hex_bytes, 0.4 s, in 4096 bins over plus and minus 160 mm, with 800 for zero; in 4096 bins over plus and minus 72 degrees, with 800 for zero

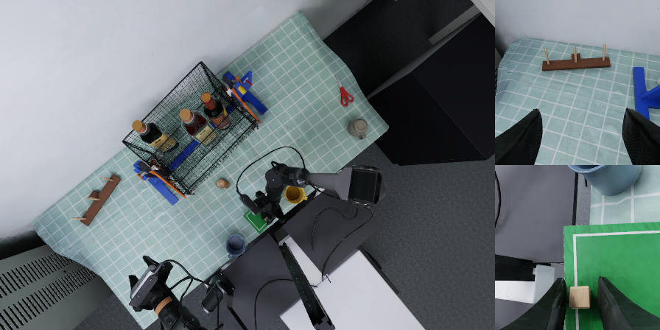R 68 997 -155, -10 70 -70, -59 53 61, 24. L -302 782 -263, -69 56 46, 59 6 81, 57. Camera 1085, 0 100 4, 100 0 0

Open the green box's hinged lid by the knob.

7FD7FE7FE800800800C268008008008008008006B7
